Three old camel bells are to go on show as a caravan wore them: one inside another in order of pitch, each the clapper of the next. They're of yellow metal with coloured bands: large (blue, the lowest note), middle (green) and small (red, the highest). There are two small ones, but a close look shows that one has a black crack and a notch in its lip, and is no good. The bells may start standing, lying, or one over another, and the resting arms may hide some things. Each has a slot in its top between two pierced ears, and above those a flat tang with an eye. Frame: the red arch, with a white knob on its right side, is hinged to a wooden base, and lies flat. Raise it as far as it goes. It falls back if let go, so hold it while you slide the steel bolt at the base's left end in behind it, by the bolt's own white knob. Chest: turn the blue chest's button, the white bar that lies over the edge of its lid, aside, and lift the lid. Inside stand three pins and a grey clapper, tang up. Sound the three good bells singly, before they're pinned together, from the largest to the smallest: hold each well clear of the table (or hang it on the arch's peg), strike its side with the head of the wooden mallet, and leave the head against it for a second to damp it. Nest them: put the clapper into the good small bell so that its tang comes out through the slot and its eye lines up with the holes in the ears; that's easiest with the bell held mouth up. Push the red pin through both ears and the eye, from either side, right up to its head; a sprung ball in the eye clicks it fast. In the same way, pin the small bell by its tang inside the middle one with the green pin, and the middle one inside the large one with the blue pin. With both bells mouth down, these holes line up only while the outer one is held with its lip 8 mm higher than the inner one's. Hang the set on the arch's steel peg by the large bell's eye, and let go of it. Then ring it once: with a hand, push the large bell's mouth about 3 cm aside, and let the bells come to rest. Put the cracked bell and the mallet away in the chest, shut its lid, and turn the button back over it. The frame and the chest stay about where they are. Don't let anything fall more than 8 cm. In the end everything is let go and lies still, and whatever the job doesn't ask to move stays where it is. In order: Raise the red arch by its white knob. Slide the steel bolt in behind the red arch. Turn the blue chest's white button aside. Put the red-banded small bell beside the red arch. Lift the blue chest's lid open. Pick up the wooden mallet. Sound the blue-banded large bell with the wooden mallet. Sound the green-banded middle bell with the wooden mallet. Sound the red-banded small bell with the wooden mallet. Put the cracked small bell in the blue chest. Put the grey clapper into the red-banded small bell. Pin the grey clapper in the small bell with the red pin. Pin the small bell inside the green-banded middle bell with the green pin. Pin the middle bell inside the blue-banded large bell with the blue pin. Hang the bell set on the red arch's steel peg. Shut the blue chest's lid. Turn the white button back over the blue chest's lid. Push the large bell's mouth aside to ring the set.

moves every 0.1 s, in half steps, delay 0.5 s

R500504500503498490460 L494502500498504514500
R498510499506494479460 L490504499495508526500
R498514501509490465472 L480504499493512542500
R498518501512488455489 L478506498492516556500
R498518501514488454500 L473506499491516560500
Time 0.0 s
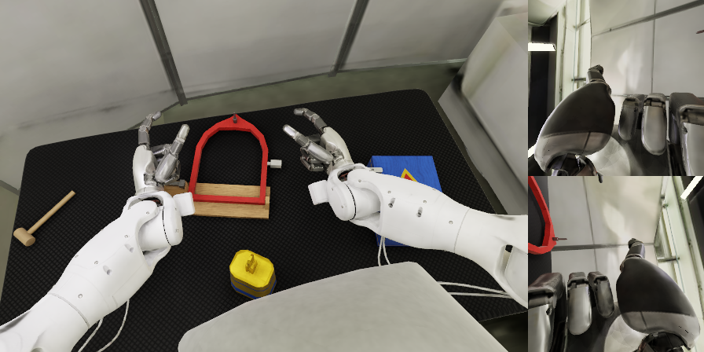C561 R514652366408487537476445420096e606619281 L454643358560479577433541562095e419617239

R496520501514488454500 L473506499491516560500e482454499
R496520501513488452500 L471506499491518560500e485456500
R496518501513488452500 L473508499491518560500
R496516501514488454500 L475504500493516560500
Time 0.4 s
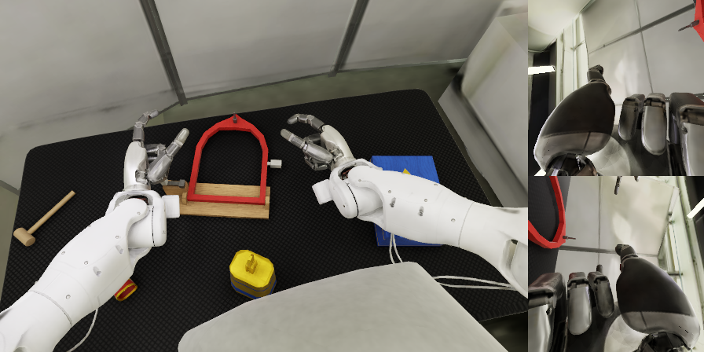C561 R513656366405508530470457415042e606614284 L451645357570504572429523567095e416610239

R494518500514486454500 L475504500491516560500
R494518500514486454500 L473506499491516558500
R494518500512488454500 L475504502491518558500
R494518500513488452500 L477506500491518560500
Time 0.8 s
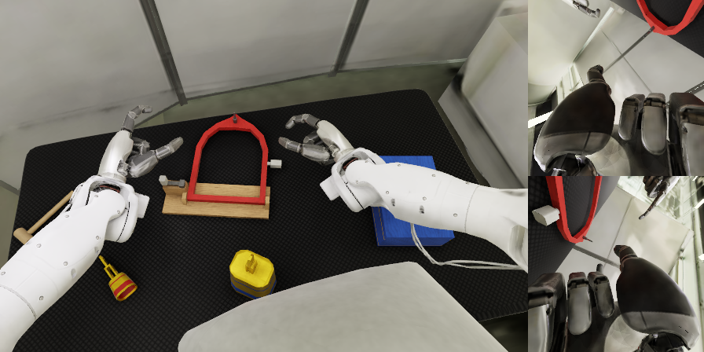C561 R512661366411539523466477409042e604605288 L445646357568541561435496576095e413599239

R494518500515486452500 L477506500491516560500
R494520500514486454500 L477506500491516560500
R494520498512488454500 L477506500491518560500
R494518498512488455500 L480506499492518556500
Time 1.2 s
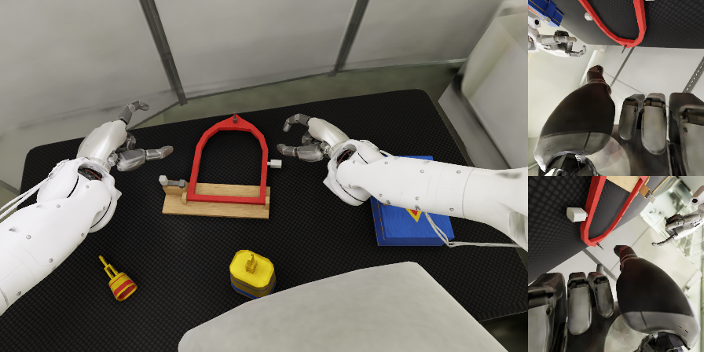C561 R511666365428567521471498404042e598597292 L439648357549572549452476584095e413589242

R494516500514488456500 L480506499492516556500
R494512500510492470500e445470506 L487504501494510540500
R494508498505494481500e454474502 L494502500496508524500
R496500501503496490500 L496502499497504512500
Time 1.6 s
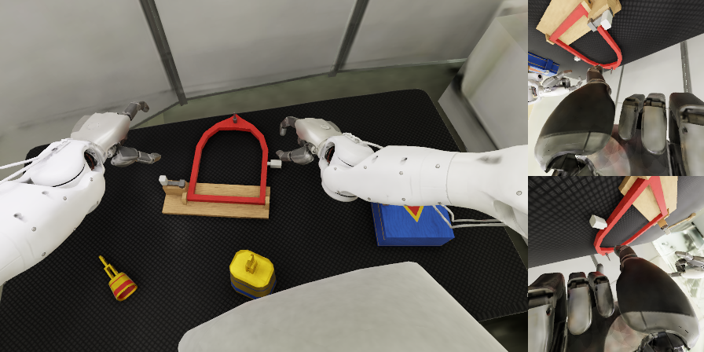C561 R510671365454586522483516403042e589589295 L434650356516591539477465591095e416580245

hold
hold
hold
R497524495
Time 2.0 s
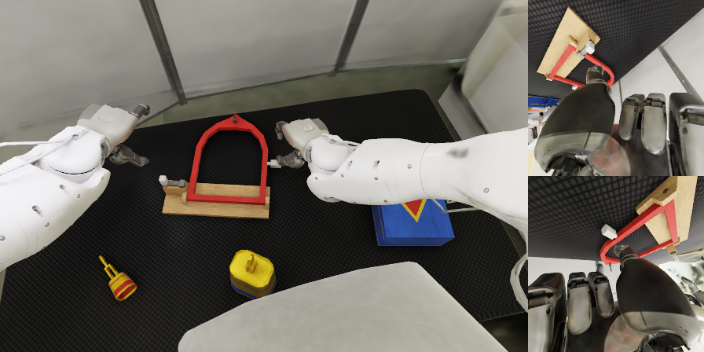C561 R509675365474593526495526404042e580584297 L431652356491594534496466594095e419575248

R494548492
R491568487
R491572487e459544498
R494552490e464526497
R497524497
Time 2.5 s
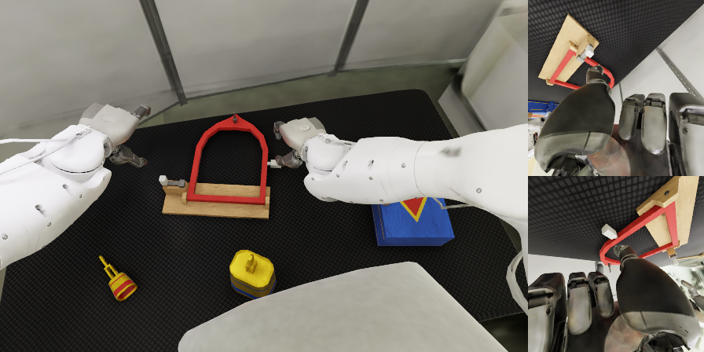C561 R509676365475593527496526404042e576585297 L431652356490594533497466594095e420574249

R498508499
hold
hold
hold
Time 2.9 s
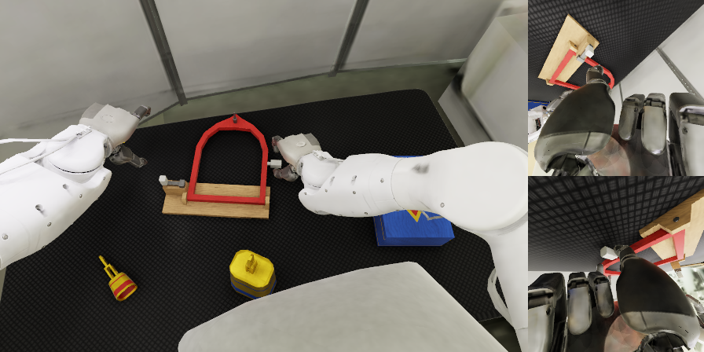C561 R508688363476593526495526404042e572592296 L431652356490594533497466594095e420574249

R500500500500500500460
R500500500500500500460
R500500500500500500487
R500500500500500500487
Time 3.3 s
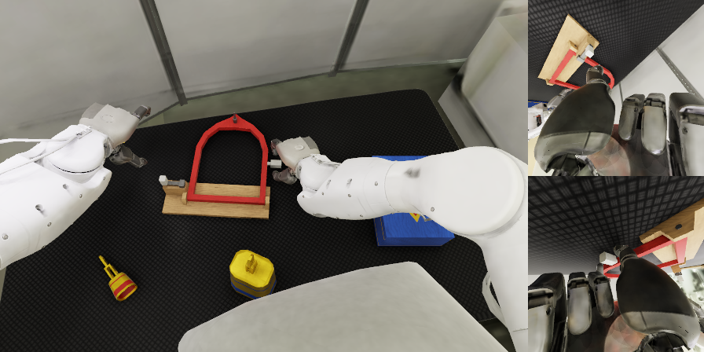C561 R508690363476593526496526404042e570593296 L431652356490594533497466594095e420574249

R500500500500500500487
hold
hold
R498484499494500500490
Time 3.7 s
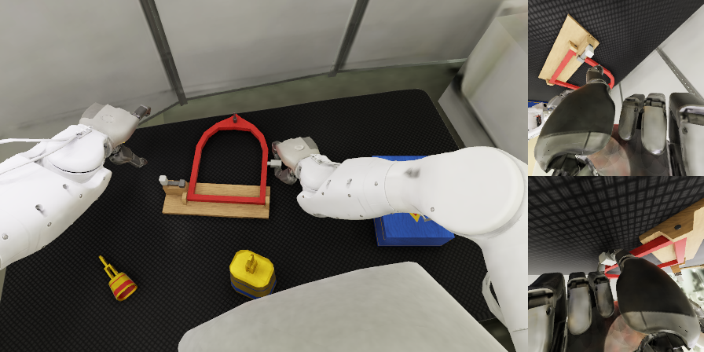C561 R508690363475593526496526404015e570593296 L431652356490594533497466594095e420574249

R499466498487502501490
R499442489481500501490 L500516500492502498500
R497430481475500502490 L500530500483506495500
R496428468471500501490e518424496 L502550501469510492500
R498432460471498501490e515426491 L500564500461512490500
R496440451472498503490 L502566499465510491500
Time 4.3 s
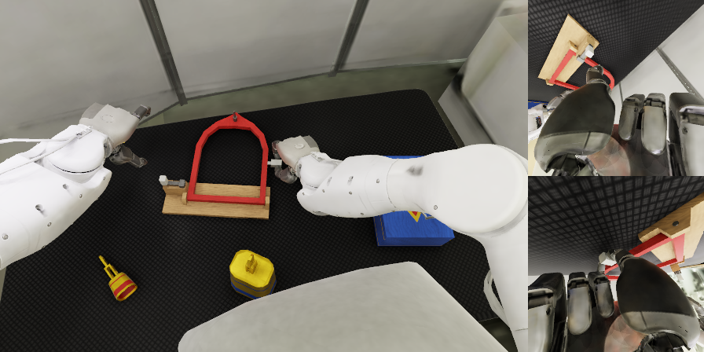C561 R508687362476595522495521402015e572589296 L431652356490594533497466594095e421575250

R496450443472500503490 L504564499471508492500
R496460437473500501490 L504552499483506495500
R495470433473498501490e507458487 L506542500
R496482451479498501490e496466491 L504528499
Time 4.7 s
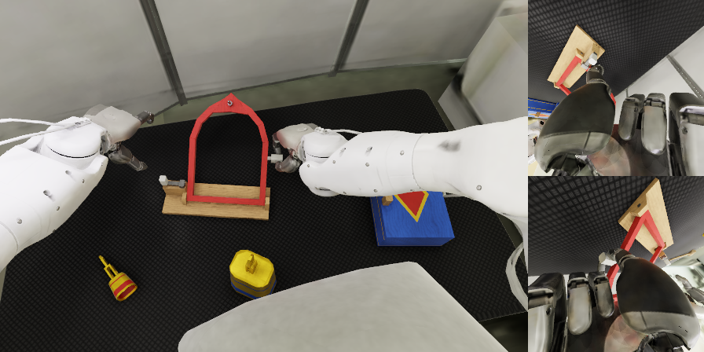C561 R507673356475597501495500400015e577576296 L430661357496599513502487599095e426582255

R497492470487500501490 L504516499
R498498485 L502506501
R499498496
hold
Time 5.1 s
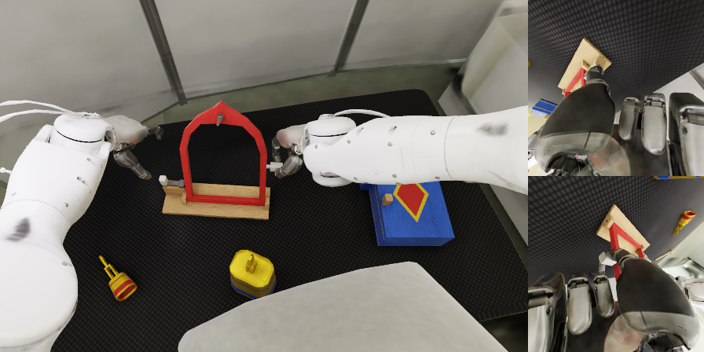C561 R507664342474595481495479402015e581567294 L430672357499600500505500600095e435594261

hold
hold
hold
L513500499501502498500
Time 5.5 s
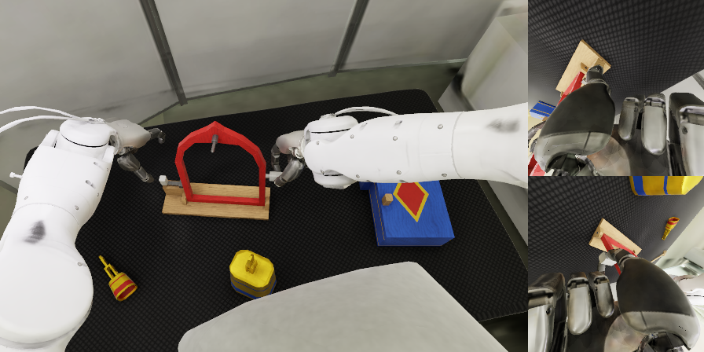C561 R507663339474593476495474404015e581564293 L430674357499600500505500600095e437596262

L525500500502504499500
L522498502
Re485488496 L518498501
Re483484495 L519500499
L519500499
L509500498
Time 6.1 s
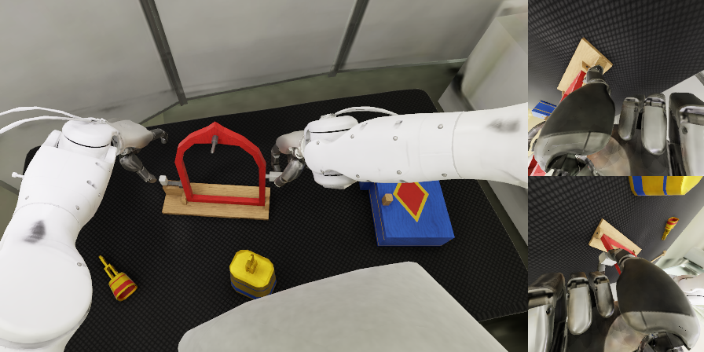C561 R506663339473593476495474404015e580564293 L433674356500600500507500600095e437596262

hold
L481496501
L464492503
R501500502502500501490 L467470502
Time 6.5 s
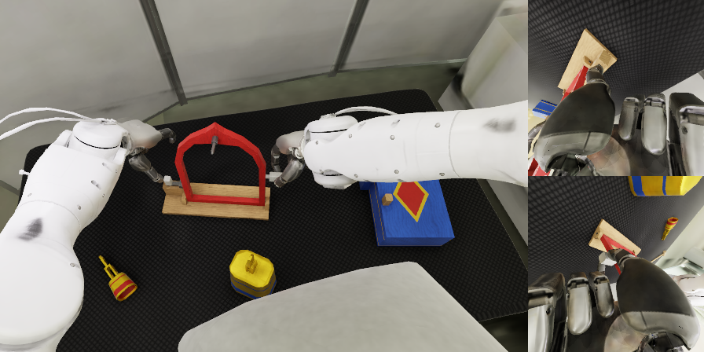C561 R506663338473593476495474404015e579562292 L438674357500600501508499600095e436593262

R502500507504500501490e486488496 L475448500
R501500504e486490496 L484464500
L494492498
hold
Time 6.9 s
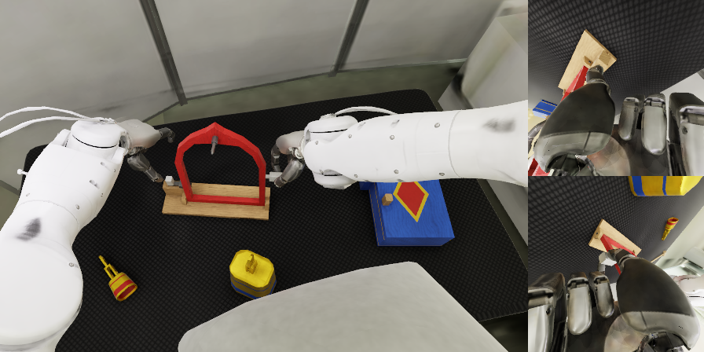C561 R506663338473593476495474404015e578562292 L434673357500600501507499600095e435592261

hold
hold
R501500502502500501540 L495504488500488500460
R501500502500500500540 L492506475500476500460
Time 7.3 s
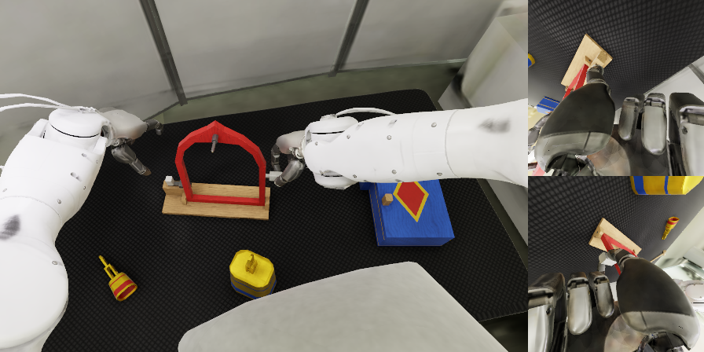C561 R507663339473593477495475403015e577561292 L431666357501600501508499600095e434590261

R502500501500500500540 L488506460502460499466
R501502498500500500540 L485506448505450497485
R503488503500500500538e493484494 L480508441505444497500
R509474506500500500520e499476489 L481510439505440497500
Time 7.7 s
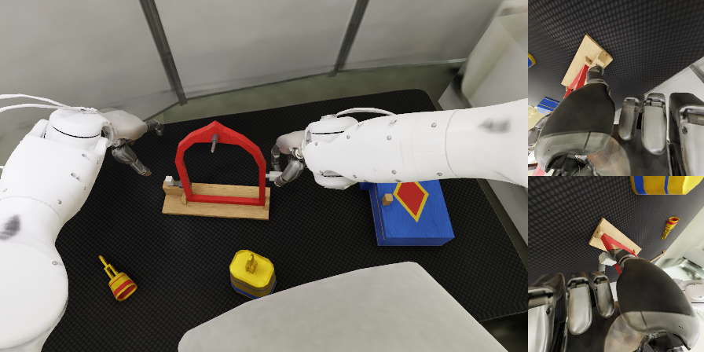C561 R506663339473594478495475403020e577561292 L431667356500600501504499600071e431588259

R524460512503498497506 L483512438503438495500
R539454518504496493500 L481510437505438495500
R562478524508490486500 L485510438505442497500
R582506526512484478500 L484510442505442497500
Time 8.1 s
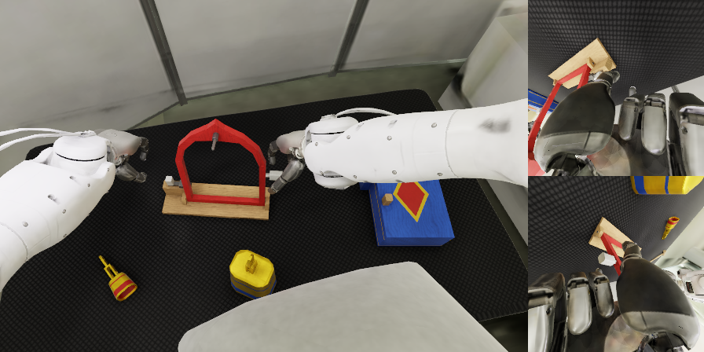C561 R507662339473593478495475403087e577559291 L428669346501600504469497595036e421581250

R585516522514484477500 L485508446504444499500
R583516522514484477500 L484506444504446499500
R583516524512484476500 L489506446504446499500
R585516524512484476500 L486508445504444499500e564474533
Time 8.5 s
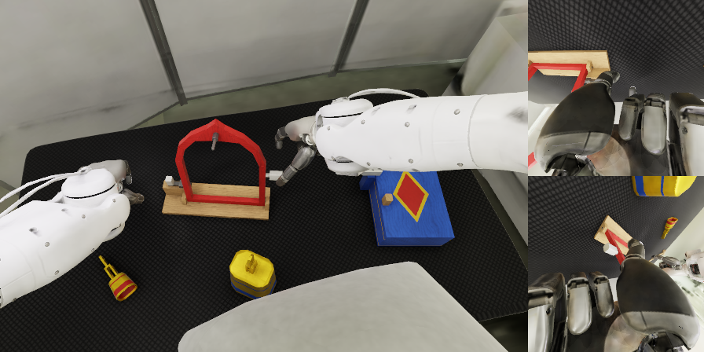C561 R515654343480596480498480402092e579554289 L425673331502600507429496570036e418576246

R585516524514484477500 L486510443504444499500
R583516522514484479500 L487512441505442497500
R581516521514484479500 L486512436505438497500
R579514521512484478500 L484514436505436497500
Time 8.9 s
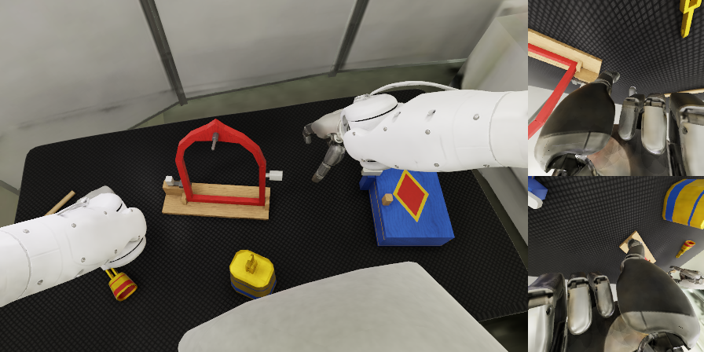C561 R534659348500599489508489401092e581551287 L421674319500599511406496533036e431563254

R554510514508490486500 L485514438505440497500
R535508509506494491500 L485512438503442497500
R515504504503496495500 L489508456502458499500e503504503
R504502501 L492504475502476501500
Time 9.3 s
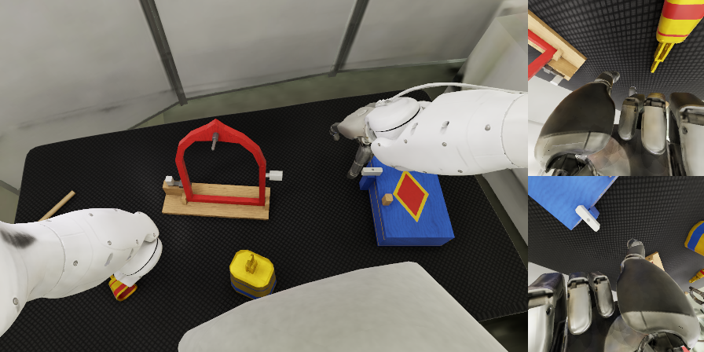C561 R553662354517598501519498402092e582551287 L418677306496599514401498487036e438560259

L498502491502490501500
hold
hold
hold
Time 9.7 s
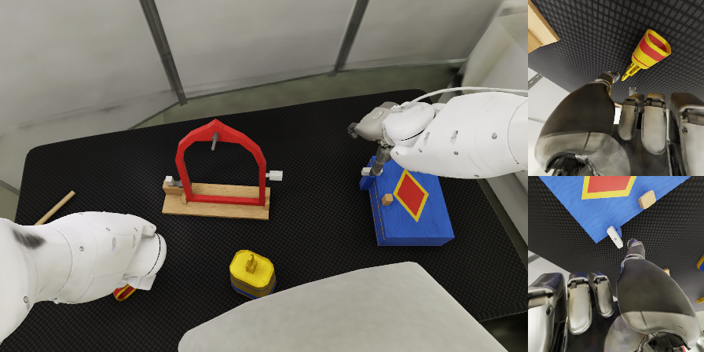C561 R561664356525597507524501403092e582551287 L415679295493599514413501451036e439561259

R498524501 L498516501
R495546505498502499500 L497534505499498498500
R497540503 L497544505
R499526504 L497550505e526542526
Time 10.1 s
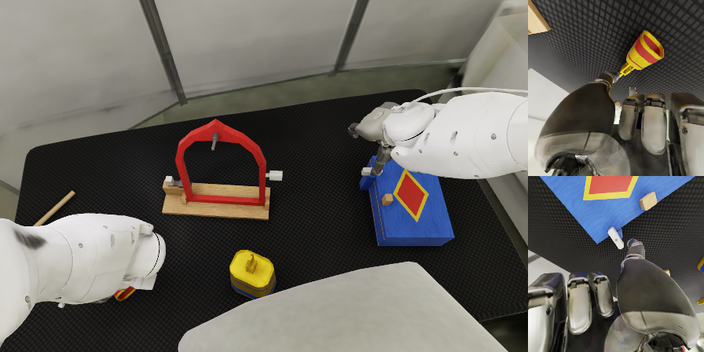C561 R561664356525597507525501403092e581553288 L414680293492599515416501445036e439563260

R498512508 L497538503e535528524
R498504508 L501520504
R496500514 L501508502
R493500519
R493500519 Le534498513
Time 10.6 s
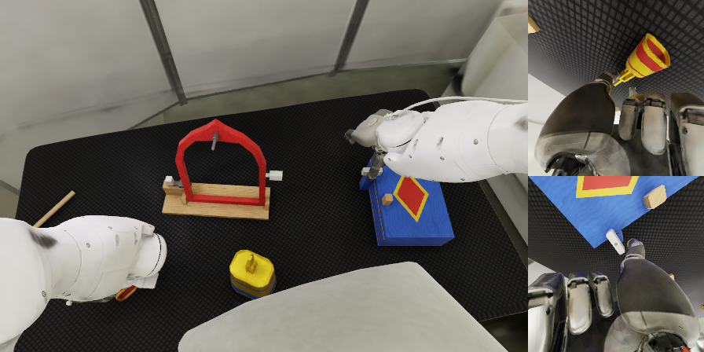C561 R561671357526596506524499403092e580557290 L413688294493599514417502444036e440568262

R494502515 Le542496515
R496502514
R500500515
R503500513
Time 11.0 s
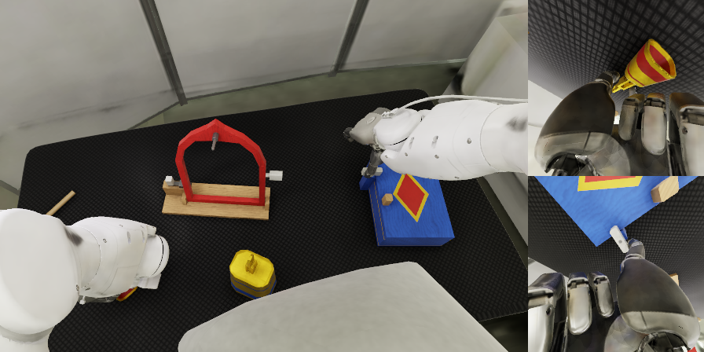C561 R560672360526596506524500403092e579559291 L413691294492599514417501444036e444571265

R505500514 Le523500508
R507500512 Le527500509
R510502511
R507502506
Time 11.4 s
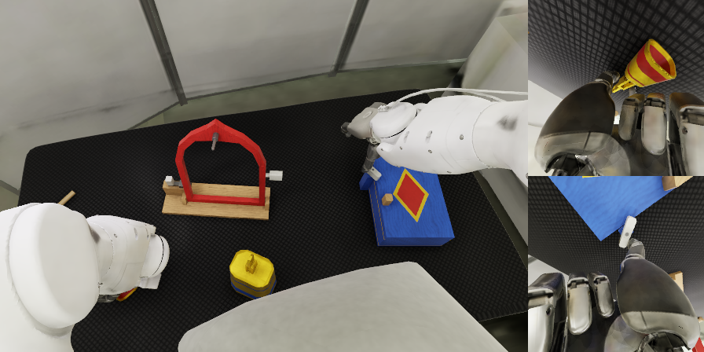C561 R559672363526596506524500403092e579561292 L413691294492599514417501444036e449571266

R504500501
R496496501
R487490501
R485466500
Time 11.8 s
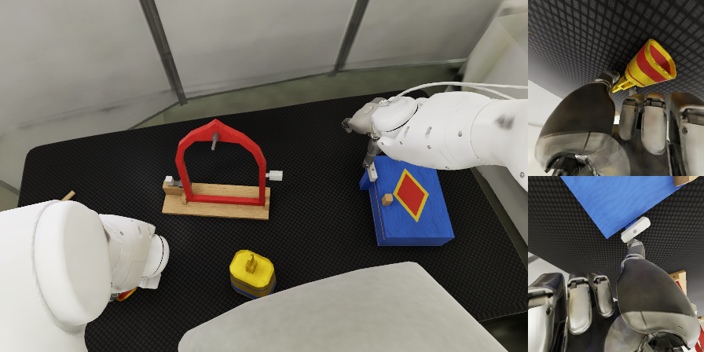C561 R560672366525597506524500403092e579562292 L413691294492599514417501444036e451571267

R490444499 Le514500504
R496464501 Le514500504
R500490500
R501500498
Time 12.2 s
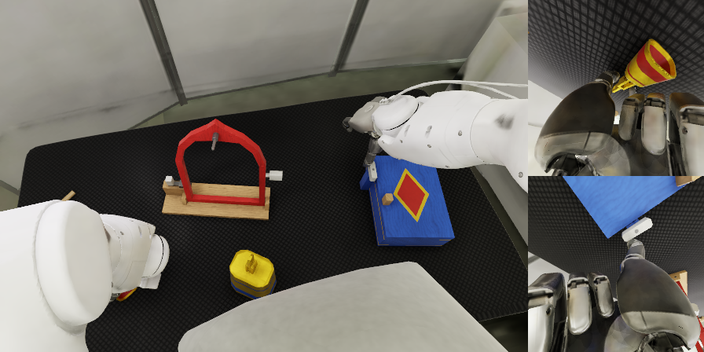C561 R560671366526596506524500403092e579561292 L413691294492599514417501444036e452571267

hold
hold
R509496473499506510460 L502502501500502500464
R520490445499514520460 L502502501500502500464
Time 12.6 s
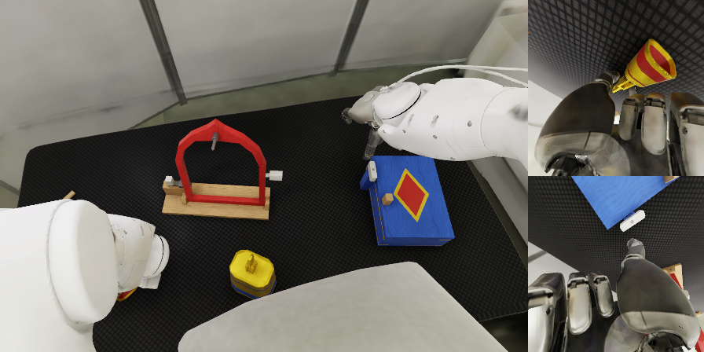C561 R558664366526596506524500403092e579558290 L413691294492599514417501444036e453571268

R537472413498526532475 L500500500500500500490
R545460390498532541494 L500500500500500500490
R544486387500532541500 L499486504500512500490
R542516393500530539500 L498472506500522500490
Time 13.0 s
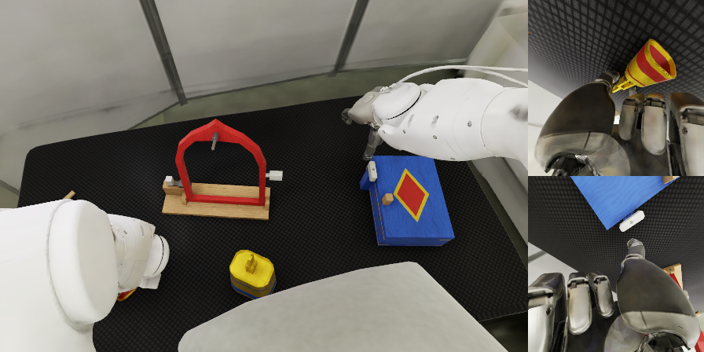C561 R559664365524597506523500403081e581556289 L413691294492599514417501444024e453571268

R530528425499522527500 L495476519500548500490
R516528461498512516500 L495486528500570500490
R508516486500504506500 L495492528500574500490e474486489
R502504494 L493496527500576500490e462492488
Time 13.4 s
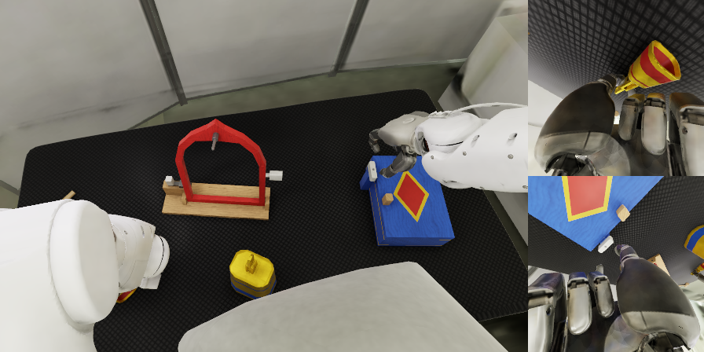C561 R567659342497600502502502400046e599548280 L413690294493599514415501447013e454570267

L491498525501576498490
L493498525501574498490
L493500525500574500490
L493500527500576500490e465516491
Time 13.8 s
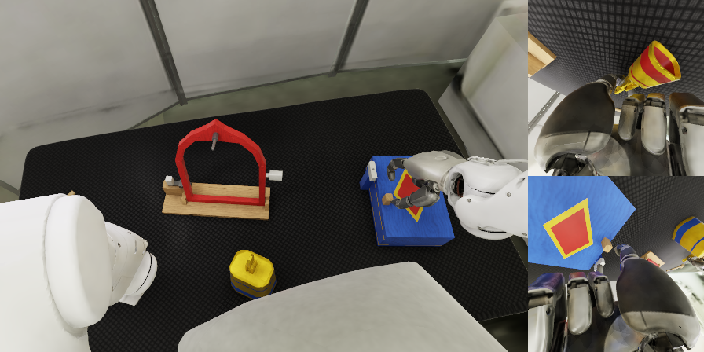C561 R572664332483599502491500400046e611549275 L413686299499599516401501484013e454566266

L493500527500576500490e457520489
L490500524502574501490
L493512519500560500490
L492524514500546500490
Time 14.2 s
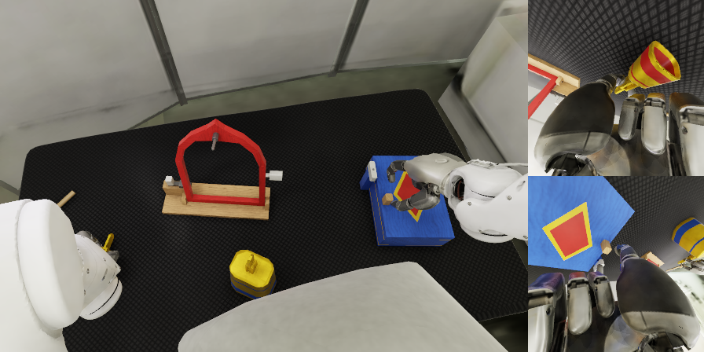C561 R572664331483598502491500400046e611549275 L412686305508599514409502541013e448566265

L498522508500528500490e462526486
L497516503500514500490e463512482
L495504503
hold
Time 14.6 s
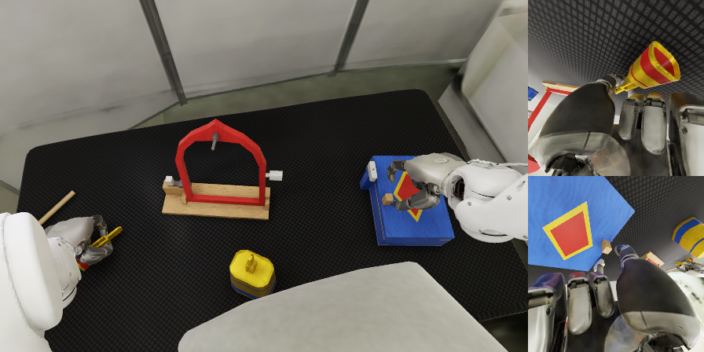C561 R572664331483599502491501400046e611549275 L410687311515599507450501586013e441572263

hold
hold
R498514501 L502500501500500500526
R496526501498502499500 L500500500500500500526
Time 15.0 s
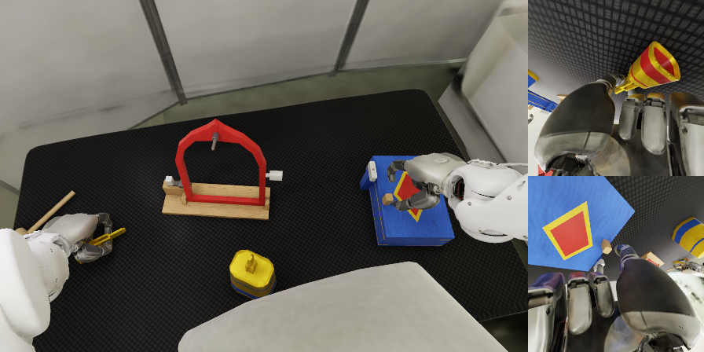C561 R572664331483599502491501400046e611549275 L410690312516599505462501593013e436577262

R496536501 L499500502495496511518
R494538500 L499498502488492524500e531480514
R496528499 L499496502482488537500e560474524
R498516499 L497496503477484548500
R498506499 L501500504475484549500
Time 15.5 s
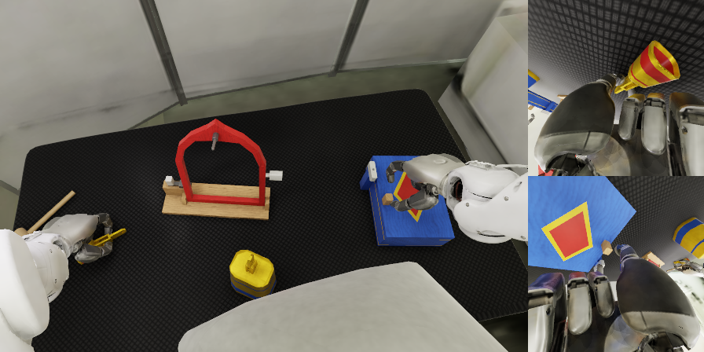C561 R571667331483599502490500400046e610551276 L410690312516599505462502593031e437576262

L501504504475484547500
L501504502483488533500e527506507
L502502501491494520500e490498497
L498502499496496509500
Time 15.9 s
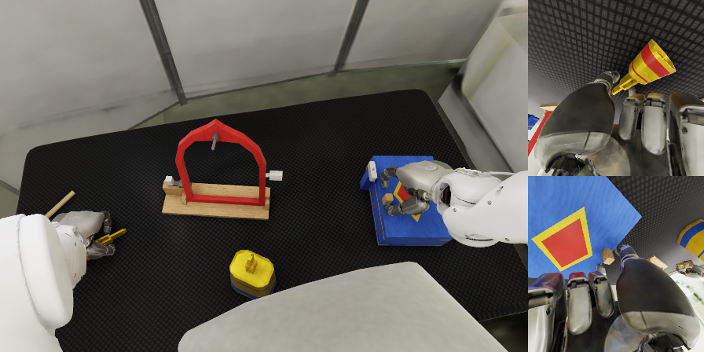C561 R571672331483599502490500401046e609555280 L409690312494600494455502589033e445573265

hold
hold
hold
R500500500499500502460 L500500500500500500465
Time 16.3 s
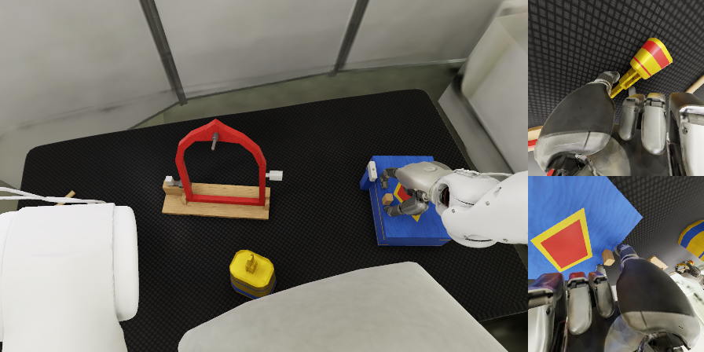C561 R571673331483599502490500401046e609555280 L409691313466591477445500583033e458574269

R500500500499500502460 L500500500500500500465
R500502500500500500484 L500500500500500500491
R502502501500500500487 L500500500500500500491
R502500501500500500487 L500500500500500500491
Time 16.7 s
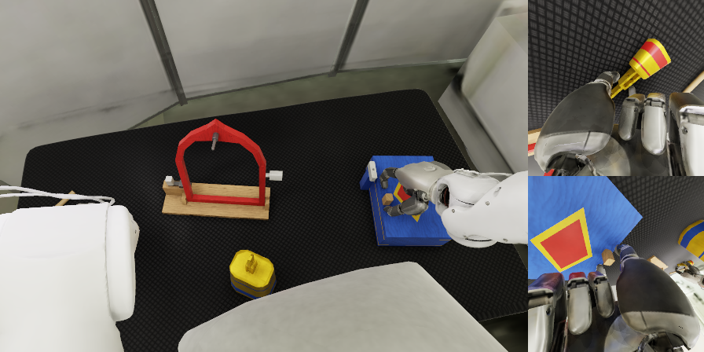C561 R570673331483599502490500401046e609555280 L409691313465590476444500583033e458574269

R500500500500500500487
hold
hold
R504486501499500512490 L500480500
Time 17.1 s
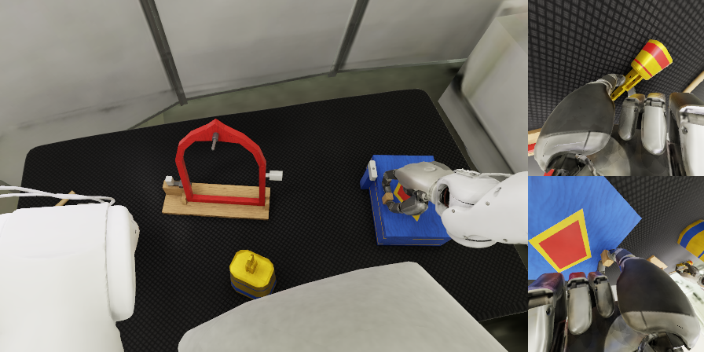C561 R570673331483598502490500401016e610556279 L409691313465590476444500583012e457574269

R506474500500500523490 L502462501
R515458500501500537490 L528454503517498484491e461436475
R522444502501500550490 L553454502531494467491e432424461
R531442502500502554490 L562456502538490458491
R533446500500500554490 L568464501540492457491
R533454500500500548490 L568466501540492457491
R532460502499502543490e526526474 L568464501540492457491
R529470501499500535490e514518487 L568466501540492457491
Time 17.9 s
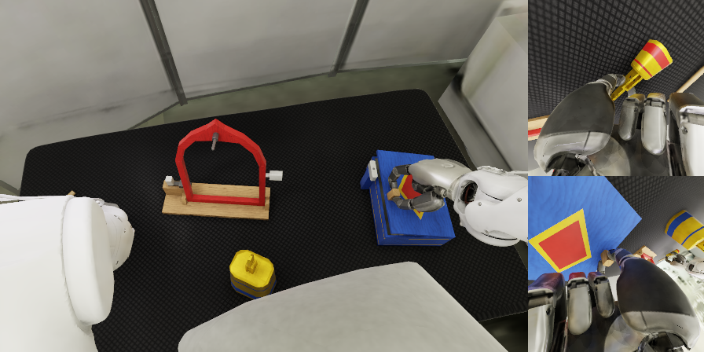C561 R573664331457590501491497400016e622558270 L415682313477596486442498582012e452564265

R523480500500500525490 L568468501540492457491
R521484499501500521490 L566472501538492456491e412542448
R518486501501500519490 L564476500538492458491e401568435
R516488500499500518490 L556484498535492462491
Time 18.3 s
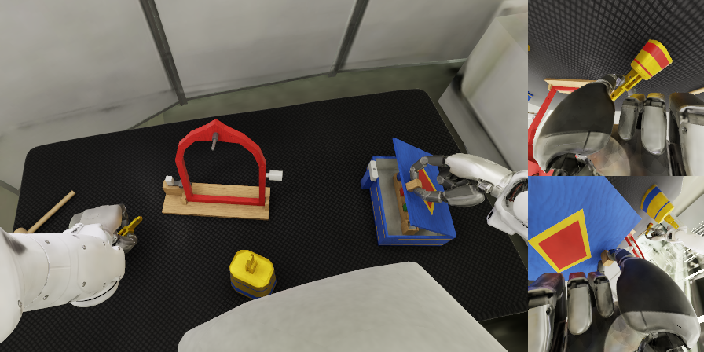C561 R581653331427568501492494400016e635565259 L430674312510598516437494577012e437558256

R516490500500500516490 L546494498529492466491
R510492501499500512490 L536500497525490469491
R503496505498502508490 L532506496522492473491
L516508494512496485491e488574451
